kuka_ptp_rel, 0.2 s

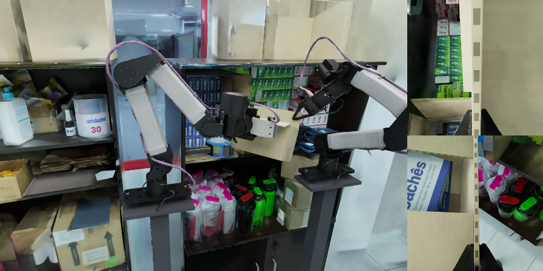R joints 7 22 46 -78 -28 -20, 95 -218 221, 47 53 -71, 63 -76 -15, 3. L joints -100 74 25 42 -49 86, 66 -43 231, 63 -77 -8, -3 7 -100, 3. Camera -695 352 460, 91 -25 -33, -26 -97 1

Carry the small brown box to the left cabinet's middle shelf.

R: PTP_REL {A1 -0.92, A2 0.09, A3 -0.02, A4 -0.37, A5 -0.44, A6 -0.71}
R: GRIP(0.0)
L: PTP_REL {A1 0.10, A2 0.12, A3 0.07, A4 0.04, A5 0.09, A6 -0.03}
L: GRIP(0.0)
